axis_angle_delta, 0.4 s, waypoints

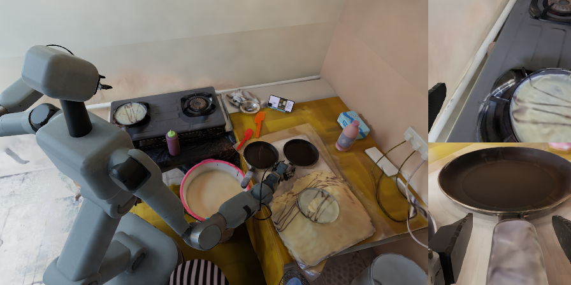R 632 -577 67, 94 -13 -31, -14 -99 -1, 66. L 422 454 310, 77 -29 -58, -37 -93 -3, 100. Camera -249 -698 1196, 54 36 -76, 55 -83 -1

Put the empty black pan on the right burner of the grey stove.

right position: -1.5 0.3 5.4; rotation: -0.48 0.83 0.27 0.5; gripper: 10.0
